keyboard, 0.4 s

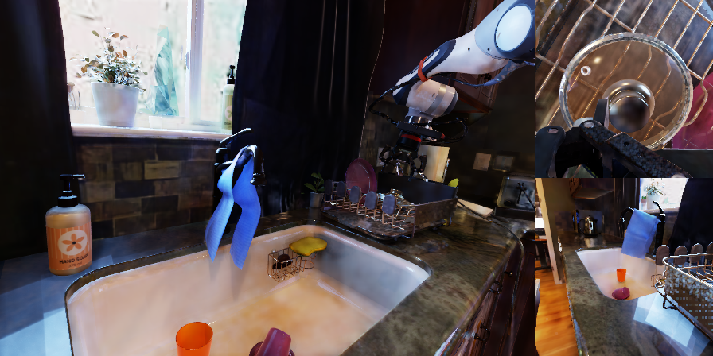R 468 127 911, -29 94 -16, -88 -20 43, 88. Camera 516, 1 18 98, 100 -8 0

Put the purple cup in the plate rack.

> a33 r5 s35 k2 x1
